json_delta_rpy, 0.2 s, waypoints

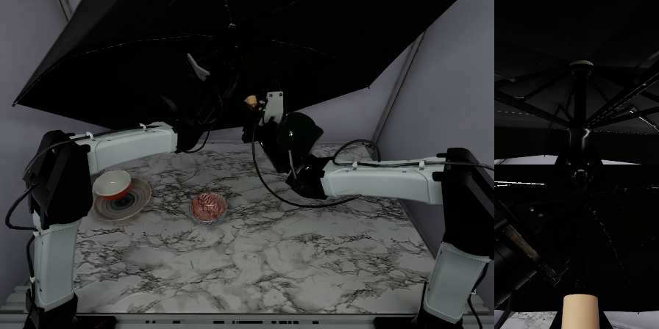R 386 -6 375, 88 42 25, 45 -88 -12, 22. L 472 26 466, 69 -52 50, -64 -10 77, 16. Camera -173 5 657, 76 -1 -65, 0 -100 1

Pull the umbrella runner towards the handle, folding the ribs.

{"right": {"position": {"x": 7.3, "y": -16.3, "z": 55.3}, "rotation": {"roll": 6.5, "pitch": -5.6, "yaw": -0.4}, "grip": 0.19}, "left": {"position": {"x": -33.4, "y": -28.5, "z": -15.9}, "rotation": {"roll": 4.3, "pitch": 0.9, "yaw": -6.1}, "grip": 0.00}}
